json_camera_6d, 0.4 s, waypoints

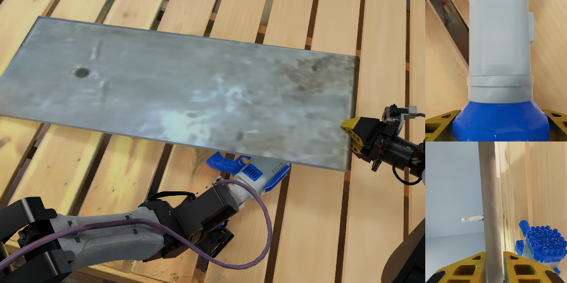R 275 -26 865, -80 -44 41, 11 57 82, 12. L -6 167 858, 28 11 95, 71 65 -28, 61. Camera 858, 10 -48 -87
{"right": {"position": [0.275, -0.026, 0.865], "rotation": [0.592, -0.697, 0.405, 0.109, 0.567, 0.816], "gripper": 0.012}, "left": {"position": [-0.006, 0.167, 0.858], "rotation": [0.646, -0.756, -0.102, 0.711, 0.645, -0.281], "gripper": 0.061}}

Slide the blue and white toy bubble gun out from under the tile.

{"right": {"position": [0.272, -0.029, 0.855], "rotation": [0.576, -0.707, 0.410, 0.080, 0.547, 0.833], "gripper": 0.005}, "left": {"position": [-0.071, 0.192, 0.828], "rotation": [0.862, -0.448, -0.236, 0.325, 0.846, -0.422], "gripper": 0.050}}
